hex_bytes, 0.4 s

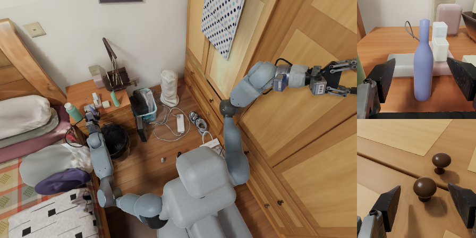R 529 354 335, 76 -44 -49, 20 86 -46, 60. L -636 1097 743, -39 17 90, 92 0 40, 64. Camera 1632, 0 86 52, 100 0 0

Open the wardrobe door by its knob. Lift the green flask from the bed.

80480D8078018037F7FFF80380480A810810803FFF
